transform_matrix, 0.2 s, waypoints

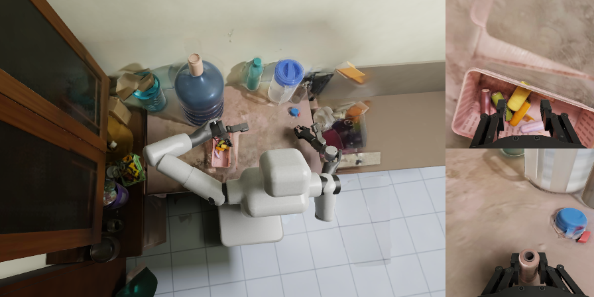R 397 -289 75, 79 45 -41, 49 -87 0, 21. L 328 136 131, 7 -27 -96, -98 -21 -2, 40. Camera -104 215 1419, 29 -3 -96, -8 -100 0
right matrix: 0.354 0.495 0.793 0.397 0.206 -0.869 0.450 -0.289 0.912 0.004 -0.410 0.075; gripper: 0.021
left matrix: 0.199 -0.977 0.074 0.328 -0.939 -0.211 -0.271 0.136 0.281 -0.015 -0.960 0.131; gripper: 0.040

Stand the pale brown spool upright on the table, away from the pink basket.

right matrix: 0.354 0.495 0.794 0.398 0.207 -0.869 0.450 -0.289 0.912 0.005 -0.410 0.076; gripper: 0.011
left matrix: -0.144 -0.988 0.049 0.321 -0.989 0.143 -0.039 0.150 0.032 -0.054 -0.998 0.095; gripper: 0.041
